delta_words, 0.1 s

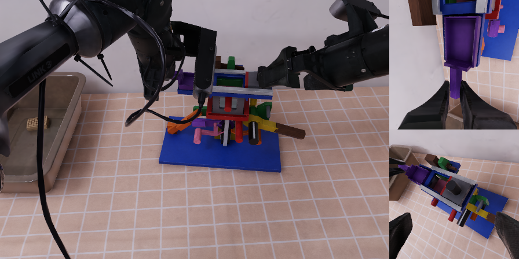R 141 320 402, -58 67 46, 81 42 41, 99. L -62 340 457, 1 86 50, -12 50 -86, 13. Camera 543, -2 73 68, 100 3 0

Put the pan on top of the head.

R tipaway 0 open 1 L left 1 up 9 away 3 tipaway 1 ccw 1 tipright 1 close 13
